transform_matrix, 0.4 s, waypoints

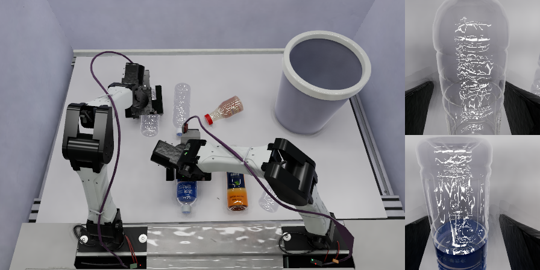R 199 82 33, 45 3 -90, 0 -100 -3, 86. L 445 232 23, 47 -12 -88, 2 -99 14, 85. Camera -169 41 945, 49 -1 -87, -1 -100 0
right matrix: 0.895 0.003 0.445 0.199 -0.010 -1.000 0.027 0.082 0.445 -0.029 -0.895 0.033; gripper: 0.086
left matrix: 0.884 0.018 0.467 0.445 0.083 -0.989 -0.119 0.232 0.460 0.144 -0.876 0.023; gripper: 0.085

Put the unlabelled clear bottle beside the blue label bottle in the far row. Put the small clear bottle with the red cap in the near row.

right matrix: 0.867 -0.030 0.497 0.199 -0.058 -0.997 0.041 0.058 0.494 -0.065 -0.867 0.075
left matrix: 0.738 -0.213 0.641 0.451 -0.090 -0.972 -0.218 0.202 0.669 0.103 -0.736 0.135; gripper: 0.086
